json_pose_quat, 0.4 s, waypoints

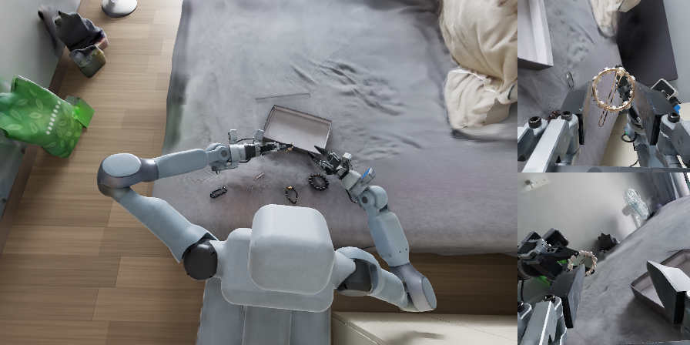R 452 -127 196, 60 80 3, 74 -54 -41, 55. L 463 -28 193, 30 -94 -16, -27 -24 93, 36. Camera -19 60 1149, 35 2 -94, 9 -100 1
{"right": {"position": [0.452, -0.127, 0.196], "rotation": [0.448, -0.675, -0.177, -0.559], "gripper": 0.055}, "left": {"position": [0.463, -0.028, 0.193], "rotation": [0.617, 0.760, -0.012, 0.204], "gripper": 0.036}}

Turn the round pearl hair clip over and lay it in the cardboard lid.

{"right": {"position": [0.454, -0.111, 0.198], "rotation": [0.496, -0.649, -0.182, -0.547], "gripper": 0.054}, "left": {"position": [0.467, -0.044, 0.201], "rotation": [0.706, 0.690, 0.056, 0.152], "gripper": 0.032}}
